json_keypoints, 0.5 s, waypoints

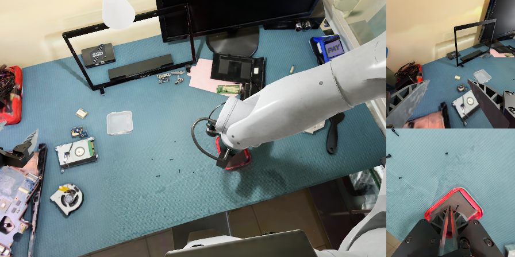R 271 -96 22, 0 0 -100, 82 -58 0, 3. L 360 401 177, 76 -30 -57, -38 -92 -3, 78. Camera 110 29 824, 29 -4 -96, -15 -99 0
{"right": {"points": [270.6, -96.2, 142.4, 261.8, -89.8, 22.3, 280.2, -102.9, 22.4]}, "left": {"points": [268.7, 436.8, 245.7, 341.5, 355.6, 175.5, 379.3, 446.4, 178.6]}}

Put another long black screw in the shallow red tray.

{"right": {"points": [268.5, -103.4, 137.3, 260.5, -97.5, 17.3, 276.8, -109.2, 17.3]}}
